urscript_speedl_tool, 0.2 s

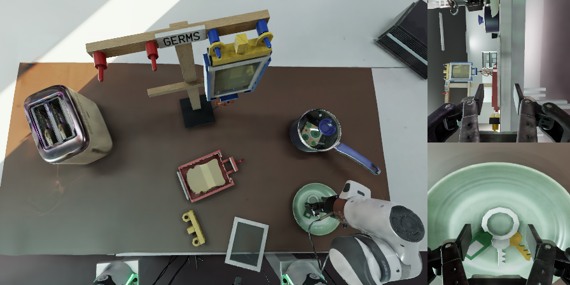R 421 735 -130, -1 100 -5, 95 2 31, 68. L 113 761 -432, 24 0 97, -1 100 1, 45. Camera 763, 2 99 15, 100 -2 0

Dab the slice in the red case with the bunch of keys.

speedl(in_tool([0.000, -0.002, 0.003, 0.00, 0.00, 0.00]), a=5) # right
rq_move(59) # right
speedl(in_tool([-0.002, 0.001, 0.000, 0.00, 0.00, 0.00]), a=5) # left
rq_move(127) # left
